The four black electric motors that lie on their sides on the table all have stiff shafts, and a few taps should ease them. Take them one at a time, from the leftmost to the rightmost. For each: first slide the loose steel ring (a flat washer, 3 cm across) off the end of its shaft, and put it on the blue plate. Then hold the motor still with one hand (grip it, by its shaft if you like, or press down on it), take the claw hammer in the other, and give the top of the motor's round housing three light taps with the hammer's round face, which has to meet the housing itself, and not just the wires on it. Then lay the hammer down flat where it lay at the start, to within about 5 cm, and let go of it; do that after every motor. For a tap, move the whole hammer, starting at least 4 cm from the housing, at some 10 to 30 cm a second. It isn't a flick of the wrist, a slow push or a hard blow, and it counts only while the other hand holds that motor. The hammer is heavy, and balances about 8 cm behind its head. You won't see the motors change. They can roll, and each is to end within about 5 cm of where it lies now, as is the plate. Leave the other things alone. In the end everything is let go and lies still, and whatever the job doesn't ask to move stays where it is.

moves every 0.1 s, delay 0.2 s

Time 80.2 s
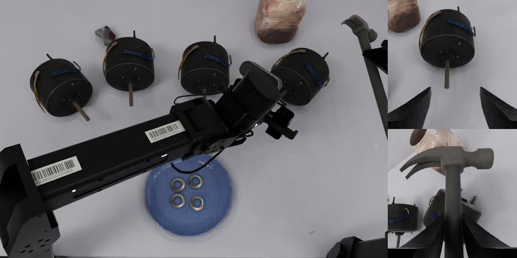C565 R590629352463562569583556495020 L539638329558559557574492433058

R538538521503499464490 L498497498
R528542517503499471490 L498497498
R519544513504499478490 L498496498
R505546508504498488490 L498497498
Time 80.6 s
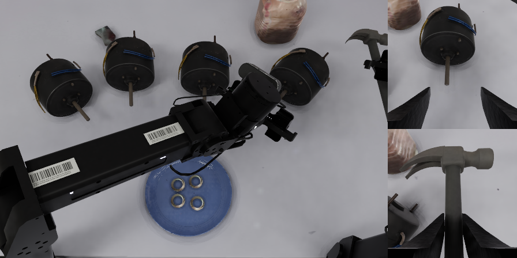C565 R603644357493571570599515495020 L539639328557560557574492433059

R499545506504498494490 L499498499
R496542504504499498490
R495538504504499498490
R497526505504499499490
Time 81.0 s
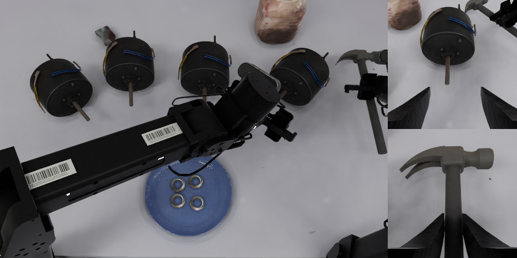C565 R605664358502571570600501496020 L538638328557560557574492434059

R499515506504499499490
R501504506503500499525
R500504502501500500525
R498507498499500501519
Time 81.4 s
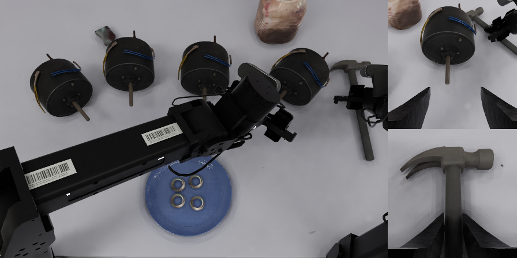C565 R604673359503569572600499497022 L538638328557560557574492434059

R496516491495500503500
R496517490494500503500
R496517490494500503500
R497515492495500502500
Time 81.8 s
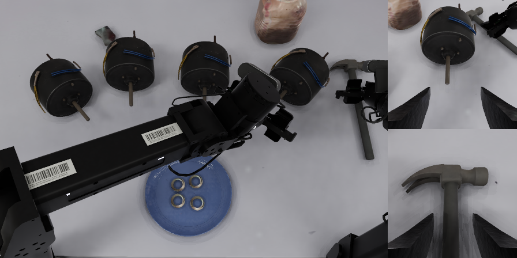C565 R605670361504565576600497497043 L538638328557560557574492434059

R498503493496500502506
R499491493498500501506
R500475491499500500514
R500464489500500500511
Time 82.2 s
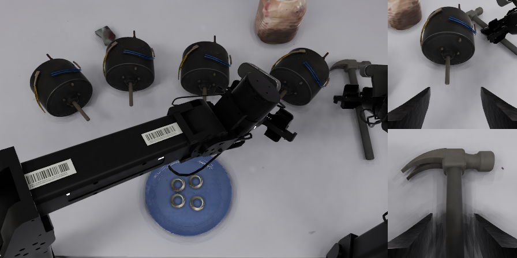C565 R604672358503569573600500497047 L538638328557560557574492434059

R499459483500500500506
R498458477
R499468480
R499478485
